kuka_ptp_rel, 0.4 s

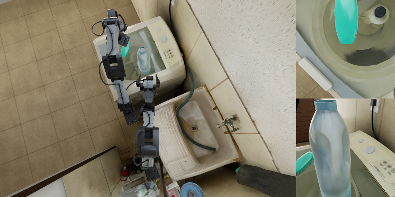R joints 68 115 56 51 -1 -1, 203 320 329, 36 92 -13, 93 -36 2, 98. L joints 75 119 111 -71 0 27, 114 620 322, 4 19 -98, 75 -65 -9, 93. Camera 80 9 1233, 8 19 -98, 93 -37 0

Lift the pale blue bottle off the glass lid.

R: PTP_REL {A1 0.92, A2 3.43, A3 2.57, A4 2.33, A5 -0.01, A6 0.40}
L: PTP_REL {A1 -0.07, A2 -0.01, A3 -0.12, A4 0.12, A5 -0.01, A6 -0.07}
L: GRIP(92.3)
